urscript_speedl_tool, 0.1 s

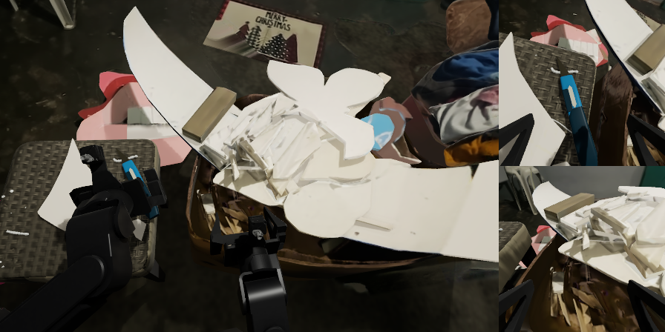R 78 569 163, -17 36 92, 98 1 18, 99. L -151 548 214, -3 69 72, 94 -22 25, 99. Camera 633, 15 89 43, 99 -16 0

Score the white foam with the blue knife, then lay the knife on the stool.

speedl(in_tool([0.000, 0.000, 0.000, 0.00, 0.00, 0.00]), a=5) # right
rq_move(2) # right
speedl(in_tool([-0.015, -0.001, 0.006, 0.32, -0.11, -0.01]), a=5) # left
rq_move(2) # left
